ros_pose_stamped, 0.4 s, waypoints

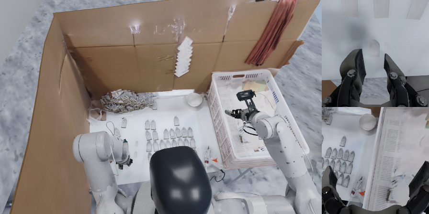R 455 -344 384, 77 21 -60, 26 -97 -2, 126. L 274 265 26, 0 0 -100, 7 -100 0, 32. Camera -90 34 1214, 56 1 -83, 0 -100 -1
right_pose: {position: {x: 0.4553, y: -0.3444, z: 0.3838}, orientation: {x: -0.887, y: -0.112, z: -0.444, w: 0.065}}
right_gripper: {position: 0.1262}
left_pose: {position: {x: 0.2737, y: 0.2646, z: 0.0262}, orientation: {x: 0.999, y: 0.037, z: -0.001, w: 0.001}}
left_gripper: {position: 0.0317}

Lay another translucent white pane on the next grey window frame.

left_pose: {position: {x: 0.2733, y: 0.2642, z: 0.0107}, orientation: {x: 0.999, y: 0.037, z: -0.002, w: 0.000}}
left_gripper: {position: 0.0282}
